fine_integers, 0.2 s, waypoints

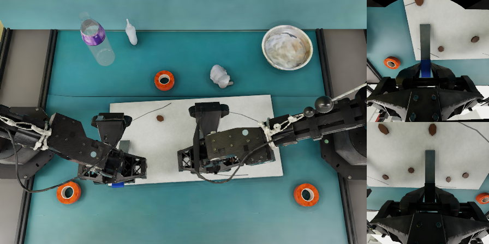R -64 -54 72, 1 0 -100, 9 -100 1, 25. L -93 173 71, -5 2 -100, 3 -100 -2, 27. Camera -172 3 792, 29 1 -96, 0 -100 -1
-6440,-5368,7242,31335,1374,146,2529,-9284,17268,7051,-31244,-409,752,2695

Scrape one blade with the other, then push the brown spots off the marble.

-4328,-5553,6421,31183,1171,185,0,-7031,17965,6205,-31055,-629,664,0
